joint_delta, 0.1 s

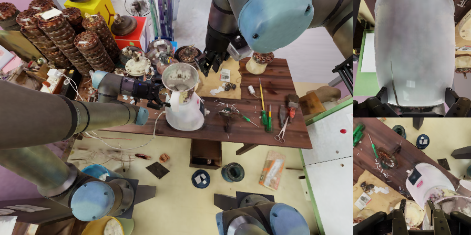R joints 105 -93 87 -89 -90 -20, 438 -49 388, 8 4 -100, -59 81 -1, 35. L joints 77 -71 132 -189 -155 50, 439 93 208, 5 -94 -34, 100 5 0, 88. Camera 77 10 773, 42 8 -91, 10 -99 -4

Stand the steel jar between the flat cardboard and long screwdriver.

R596574416537460695499
